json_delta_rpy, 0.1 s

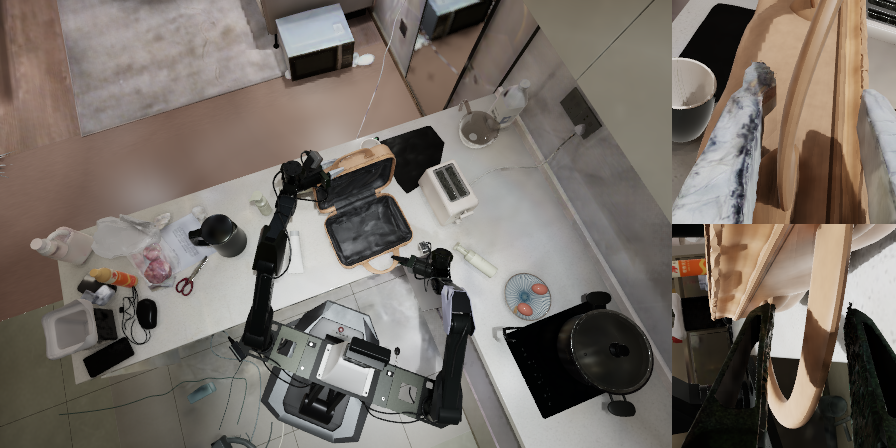R 441 -40 55, 4 96 -28, -1 -28 -96, 25. L 620 265 329, 76 -62 -16, -59 -78 21, 35. Camera 118 85 1426, 27 10 -96, 34 -94 0

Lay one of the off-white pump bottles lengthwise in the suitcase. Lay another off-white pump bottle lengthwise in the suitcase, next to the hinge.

{"right": {"position": {"x": 0.2, "y": 0.3, "z": -0.4}, "grip": 0.28}, "left": {"position": {"x": 0.3, "y": -1.1, "z": -0.7}, "rotation": {"roll": -0.1, "pitch": 0.3, "yaw": -0.2}, "grip": 0.45}}
